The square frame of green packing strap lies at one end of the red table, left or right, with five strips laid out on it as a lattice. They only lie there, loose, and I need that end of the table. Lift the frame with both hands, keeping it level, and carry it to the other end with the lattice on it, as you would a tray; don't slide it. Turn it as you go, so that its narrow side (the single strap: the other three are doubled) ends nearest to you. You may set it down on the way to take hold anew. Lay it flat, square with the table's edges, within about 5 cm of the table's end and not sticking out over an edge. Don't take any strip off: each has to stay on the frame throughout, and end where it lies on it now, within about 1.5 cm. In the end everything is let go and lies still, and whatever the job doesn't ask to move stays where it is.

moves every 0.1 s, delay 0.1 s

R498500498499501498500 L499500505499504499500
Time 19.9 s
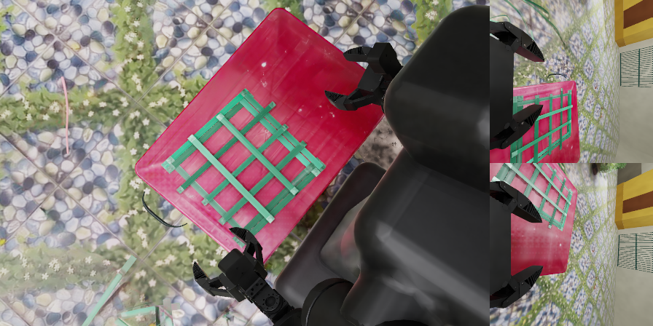C576 R546787368428558537546499589094e652703310 L479789274443559557572502569095e564703189

R497500495498501496500 L497500510497507498500
R492500491496502494491e502502513 L493498518496512497491
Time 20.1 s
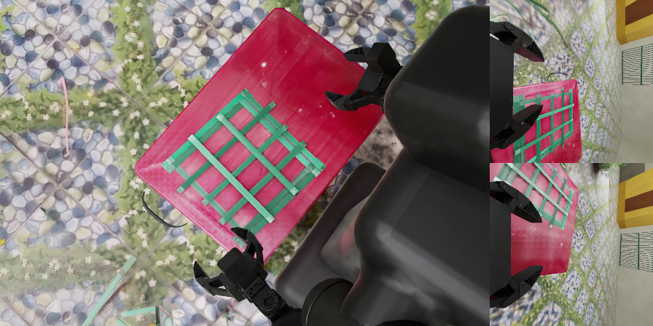C576 R546788367430561537546499589094e652703310 L479790275447561558575503566095e561703189

R490502489495503492491e500505518 L492499524495516496491e457509490
R486501486495502492487 L489499525493518496486e450511493
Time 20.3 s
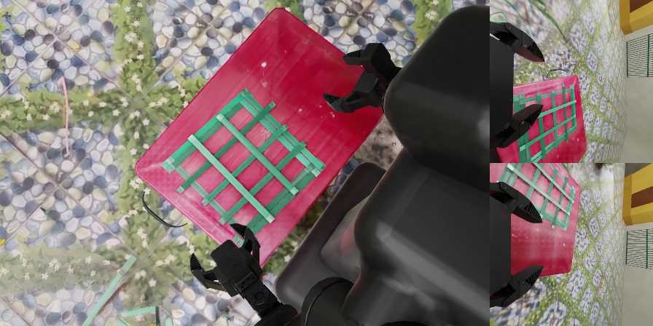C576 R545789365437569537549499587088e651705313 L478791280459567562584502554088e551706187

R486502486495503492490 L490500527493519497490
R487503487495504492488e487513508 L489501528494518498488
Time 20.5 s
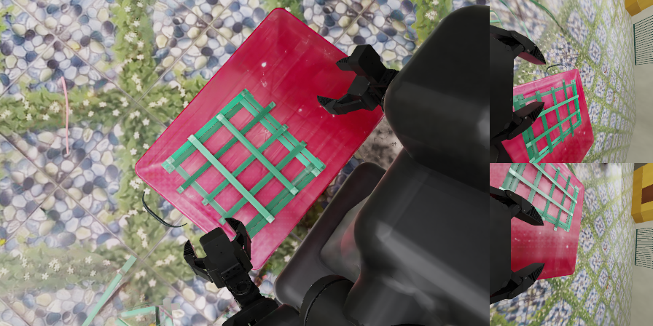C576 R543790362443574536552499585081e648707314 L477792286470571563591502542080e542708187

R487503488495503492492e486514513 L489503526493518498492
R487504488495502492489 L489504525492517498488
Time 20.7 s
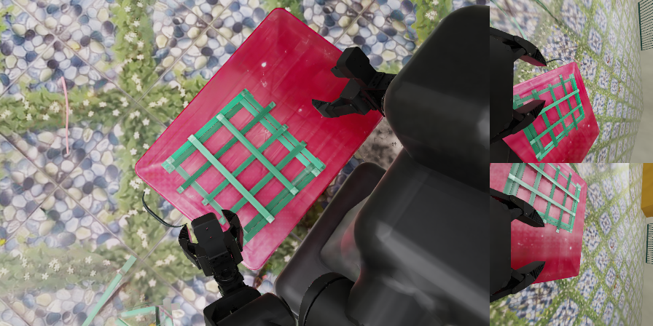C576 R541792359449579534554499584075e645710315 L475793291480575562595501530075e532710189

R487505488494503493492 L489504525492517499491
R487505487494503493489e476516504 L489504525492518500488
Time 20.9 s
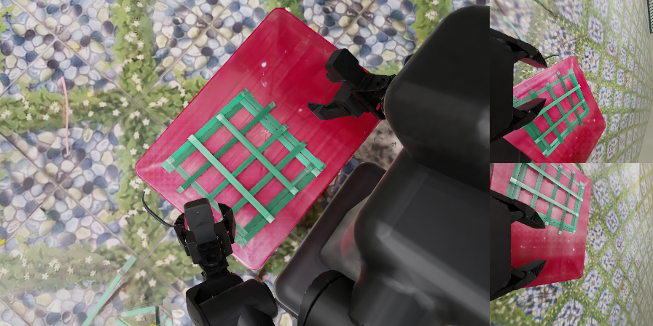C576 R540793357453582532555499583070e642712315 L475794294486578561598501521070e525712192

R488506489494504492492e475516508 L489506525492518500492
R488507489494503492488 L489506525492518500488
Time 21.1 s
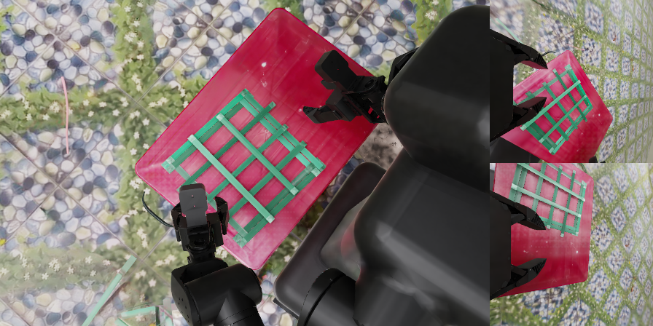C576 R538794355459586530558499582065e636716315 L473795299495582557600501508064e515713196

R487508489494503492491 L489507525491517501492
R488509489494504492488 L488507525491517502488
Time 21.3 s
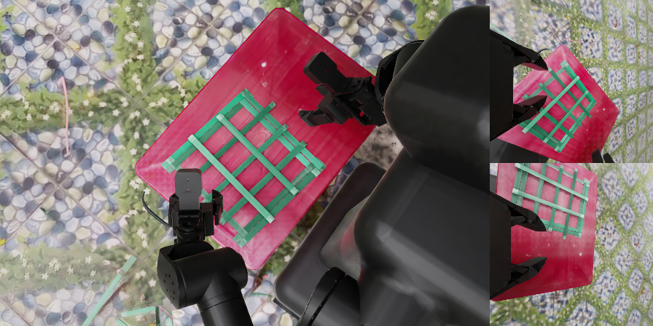C576 R536796352465590526559499581058e630718314 L472797303502586552600501495058e507713203

R489509490494504492492e469512502 L489507525492518502492
R490510490493504492494e471510507 L488508524492518502494
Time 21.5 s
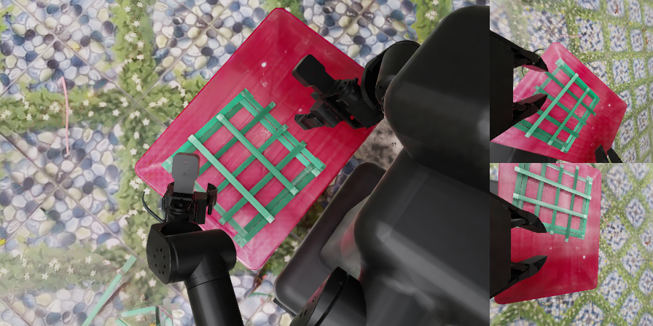C576 R534798349472593522562500579052e623721314 L470799308508588546598501482052e500713210

R491511493494503492500 L489509525492518502500
R490511491493504493500 L489509525492517503500
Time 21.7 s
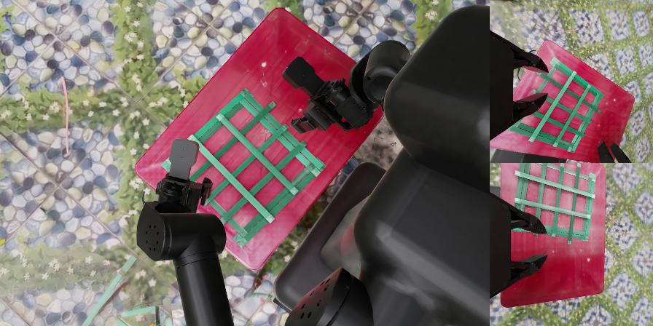C576 R532800347478596519563500577050e618723316 L469801313513591539595500469050e494713218

R491512490493504492500 L489510524492517504500
R491513491493504492500 L489510524492517505500
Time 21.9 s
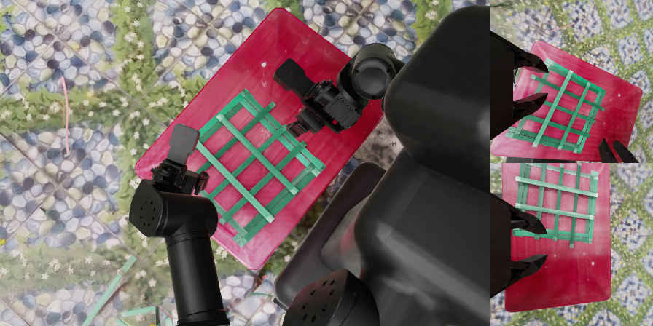C576 R530803344485598513566500575050e611724320 L467804319515594531589500455050e489712229

R490514489493503492500 L488511524492518505500
R490513489493503492500 L489511522493517505500
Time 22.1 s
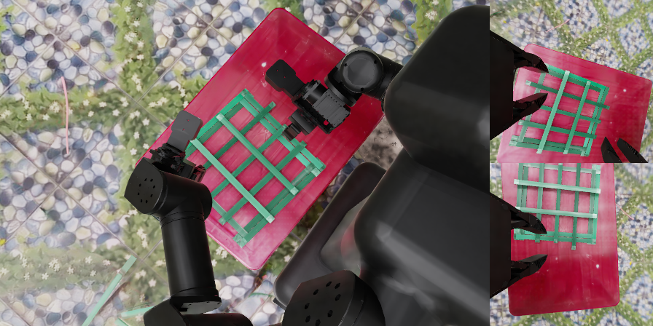C576 R529805342490599509568500573050e608725322 L466806323516595525584500446050e487711236

R491512490494502494500 L489510518494514505500
R493510493496502495500 L491508513495510504500
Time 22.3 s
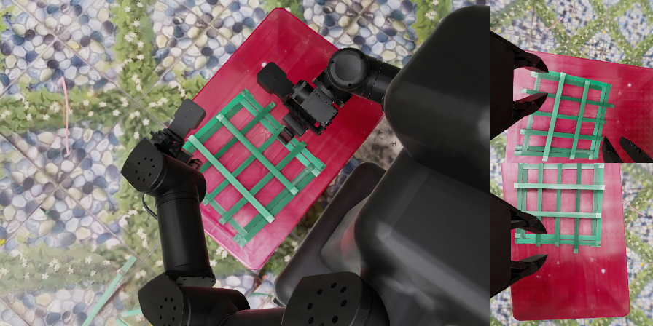C576 R527808340494600505569501572050e603725325 L464808327515597520578500437050e486709244

R495508494497502496500 L493507510496508503500
R495507495497501497500 L494506508497507503500
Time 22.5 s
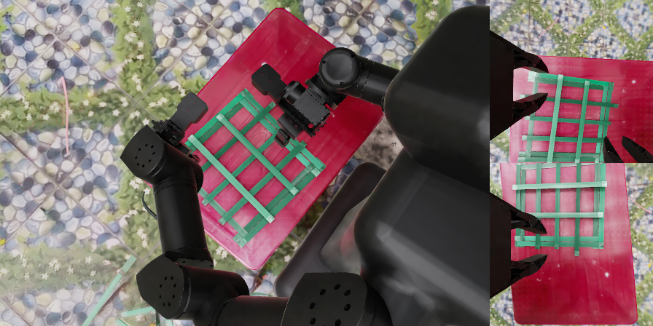C576 R526809339498600502570500571050e601726327 L463809329514598516574500433050e486708250

R497506495497500498500e494500515 L495505507497505502500
R497504496498500498500e497499517 L496504505498504502500
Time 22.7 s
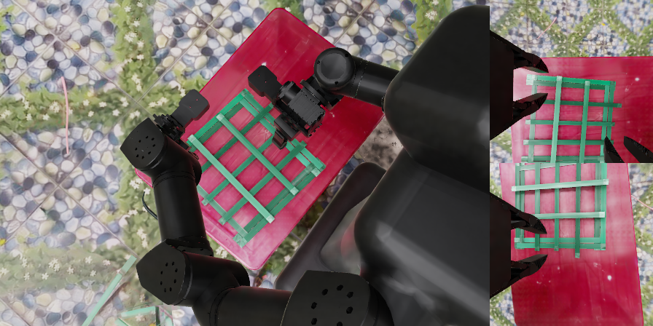C576 R525810337499600499571502570050e599725329 L463811330514598514571500430050e486707254

R500506501 L496505503
R499506500 L497506500
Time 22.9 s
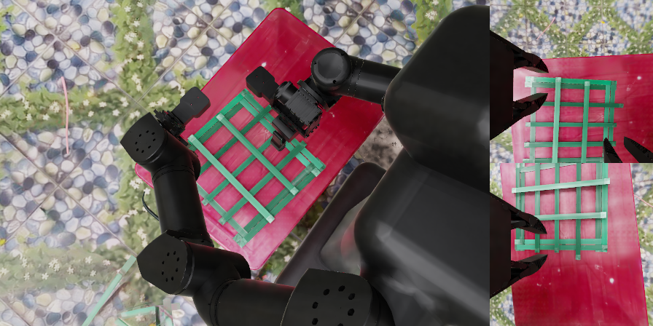C576 R525812337500600499571501571050e599725332 L462812331513598513570500428050e487707256

R501507501 L498506499
R501507501e503499518 L499506500
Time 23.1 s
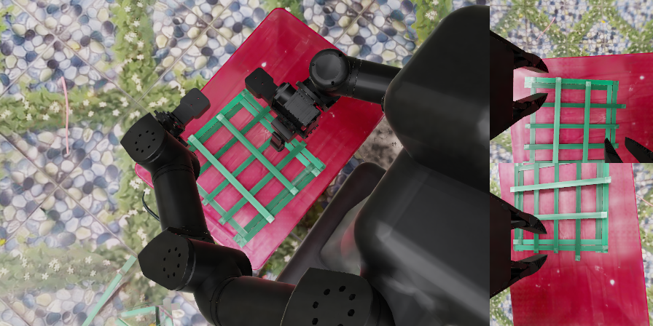C576 R525813337500600499571501571050e599725333 L462813331513598513570500428050e487707257

R500504501e504498521 L499504501
R501502502
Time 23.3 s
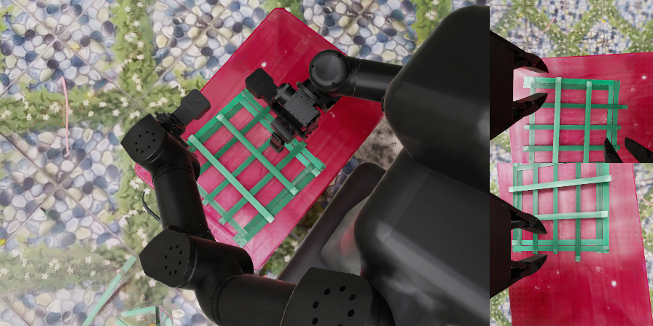C576 R525814338500600499571501570050e599725336 L462814331513598513570500428050e487707258

hold
hold
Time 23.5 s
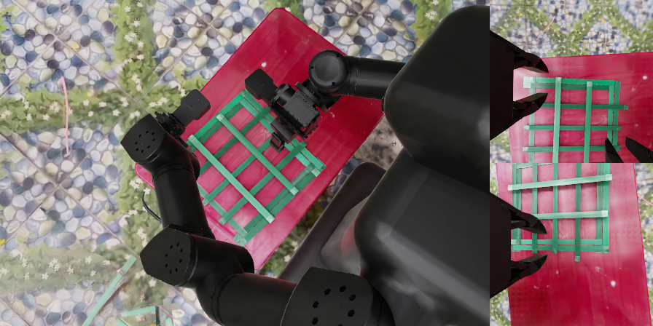C576 R525814337500600499571501571050e599725337 L462814331513598513570500428050e488707258

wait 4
R502503500 L500503499
R503506499500501500500 L501505499
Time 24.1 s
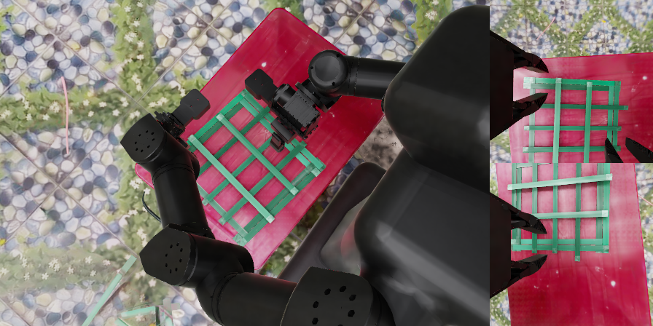C576 R525814338500600499571500570050e599725337 L462814331513598513570501428050e488707258

R503506499 L501505499
R503507498e502498513 L501506499
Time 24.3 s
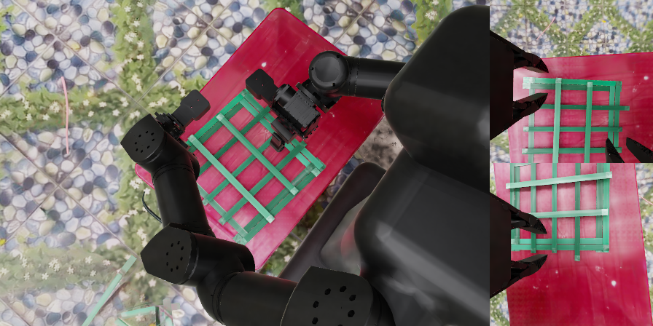C576 R525815338500600499571500570050e600725338 L462815331513598513570501428050e488707259

R502507498e502497516 L500507499
R502505501 L500505499
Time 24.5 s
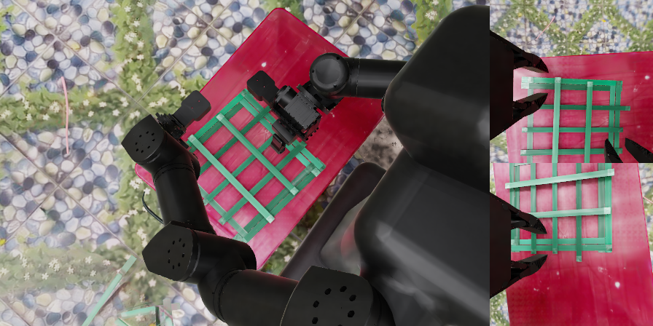C576 R526817338500600500572500570050e600724340 L462817331513598513570500428050e489707260

R499503499 L500503499
R500503500 L500502500
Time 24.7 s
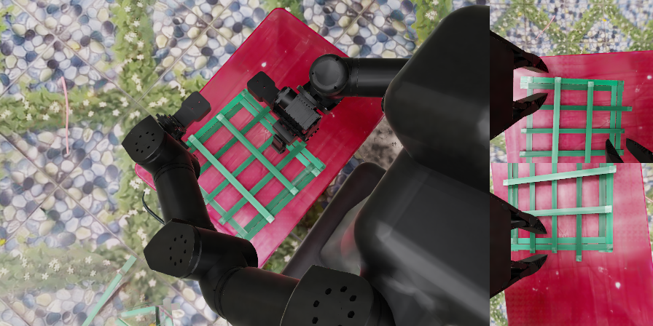C576 R526817337500600499571500570050e600724341 L462817331513598513570500428050e489707261

R500502500e500498510 L500502500
R500501499e500497512
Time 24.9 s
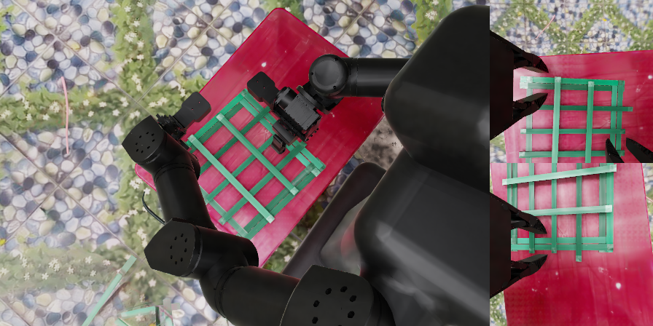C576 R526818337500600499572501570050e600724343 L462818331513598513570500428050e489707261

R500501501501500500471 L499500499500500500470
R499500500500500500471 L499500499500500500470
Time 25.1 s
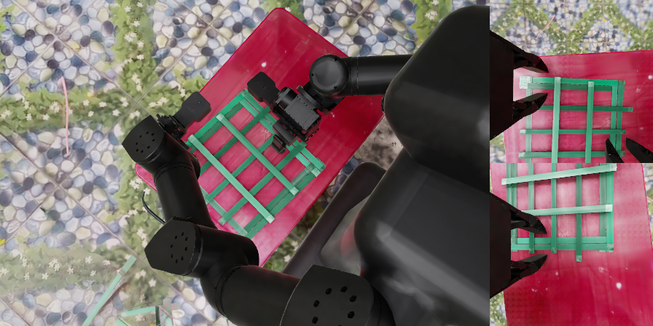C576 R526818337500600500572500570044e600724344 L462818331513598513570500428043e489707262

R500500500500500500477 L500500500500500500477
R500500500500500500490 L500500500500500500490
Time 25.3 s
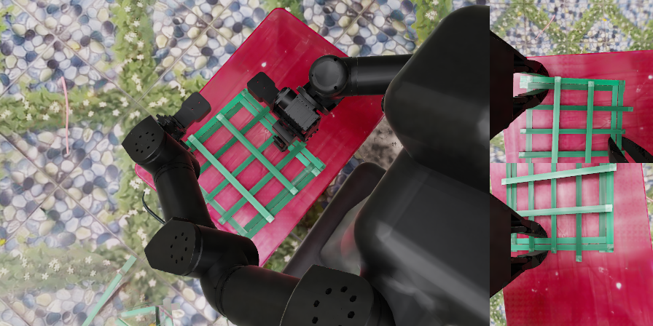C576 R526818337500600499572500570031e600724344 L462818331513598513570500428030e489707261

R500500499500500500490 L500500500500500500490
R500500499500500500490 L500500500500500500490
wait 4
R500498500 L500498500
R500496500 L500496500
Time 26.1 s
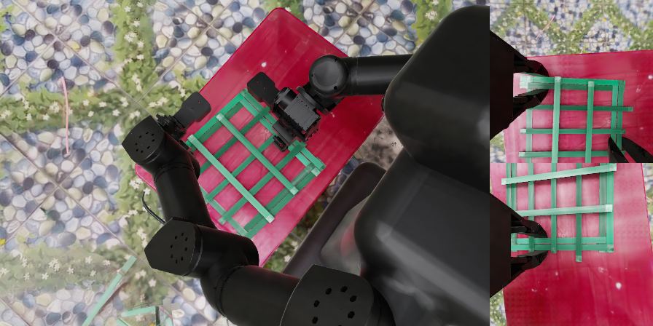C576 R526818337500600500572500570031e600724344 L462817331513598513570500428030e489707261

R500493499 L500492500
R501490500 L501489500
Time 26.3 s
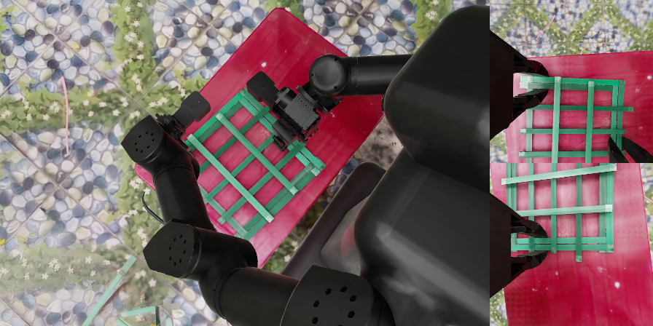C576 R526816337500600500572500570031e600724344 L462816330513598512570500428030e488707260

R501489500e505497510 L501489501
R501490501e504497512 L501490501
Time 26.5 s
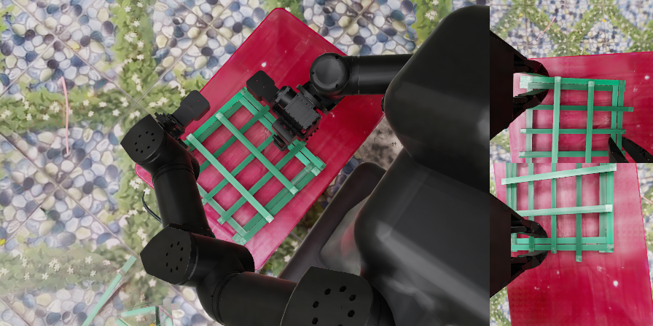C576 R526814337500600499572500569031e601723346 L462814331513598512569500428030e487707258

R500495501 L500494500
R500498500
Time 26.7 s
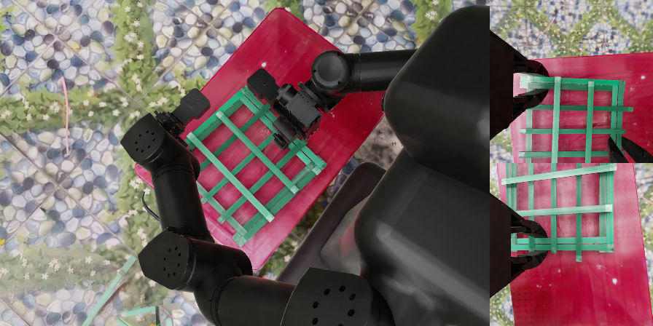C576 R526813337500600500572500569031e601723347 L462812331513598513570501428030e487707256

hold
hold
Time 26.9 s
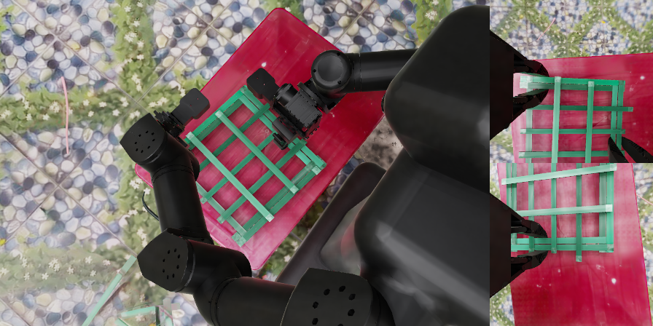C576 R526812337500600500572500570031e601723348 L462812331513598513570500428030e487707256

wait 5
R501500508500496500490 L502500499500496500490
R501500516500492500490 L504499497500492500490
R501497527500486500490 L507497496500486500490
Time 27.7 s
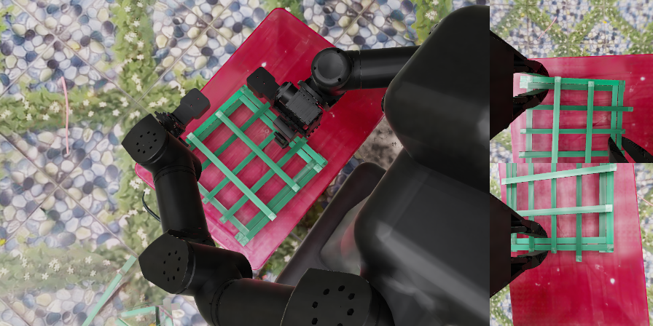C576 R526812340500600499568501574031e601722350 L463812330512598513574500432030e487708254

R501495534500482500490 L510495494500482500490
R499494537501481500490 L514494495501481500490
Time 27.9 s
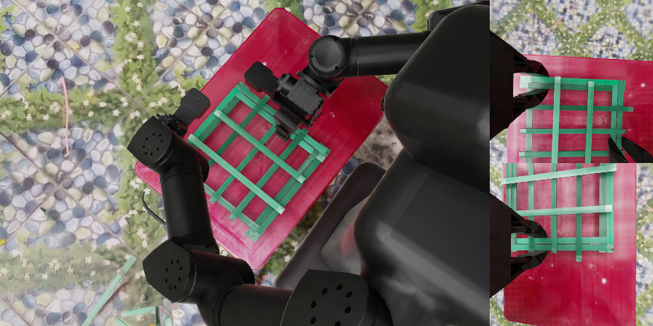C576 R526811348500600499555501584031e598719358 L466811328510599514584500445030e489711250

R497494535501480500490 L515495494501481500490
R497496534501480500490 L517497494501481500490
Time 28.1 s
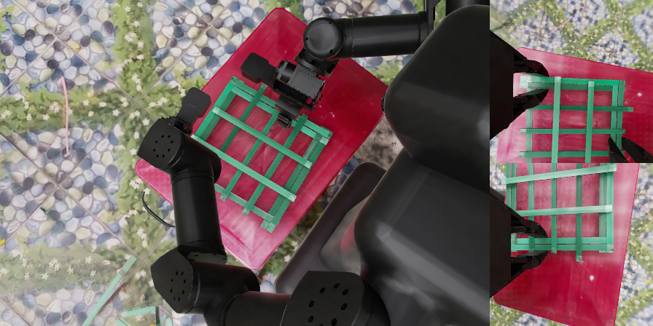C576 R526810355500600499542501591031e595716364 L468810326507598516591500458030e492713247

R496497533501481500490 L519498494501481500490
R496498532501481499490 L522499494500481500490
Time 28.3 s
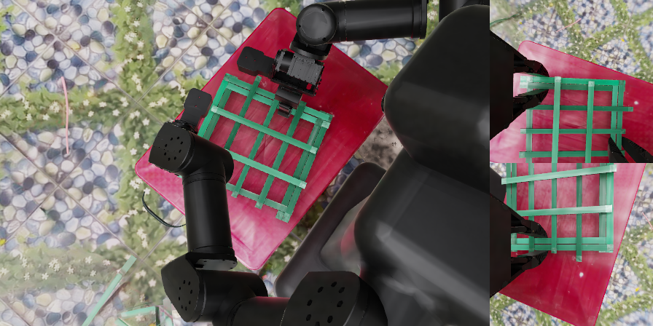C576 R525810360499600499533501595031e592713368 L471809325506598517594500467030e495715246

R495499531501480499490 L524500495500481500490
R493499530501480500490 L525500497501481500490
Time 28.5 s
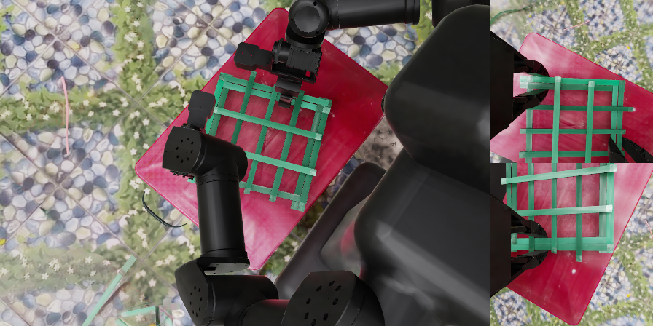C576 R524810367500600499515501599031e587708374 L476809324502599517599501484030e501719245

R493499529501480500490 L527500497501481499490
R493499526501480499490 L530501497501480499490
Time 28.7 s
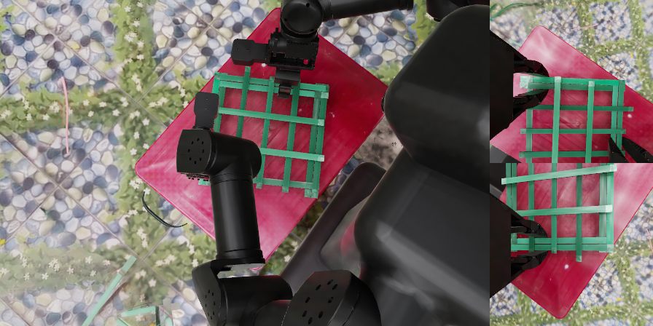C576 R522810373500600499501501600031e583704377 L481809323500598517600501499030e508722245

R493499525501481499490 L531500499501480499490
R493499523501481499490 L533500500500481499490e542510506
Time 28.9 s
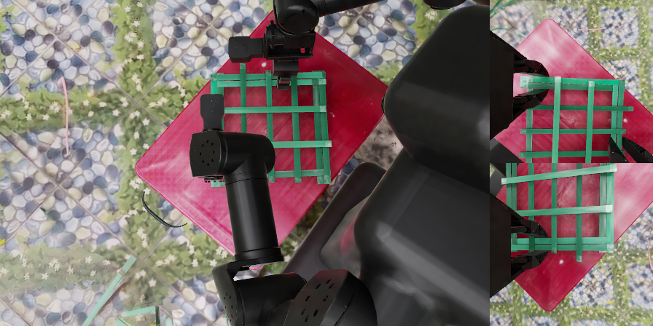C576 R521810377500600499487501599031e580700380 L487809322497598517599501513030e516724246

R492499522501480500490 L534500501500481499490e545507508
R492499520501480500490 L536500502501480499490
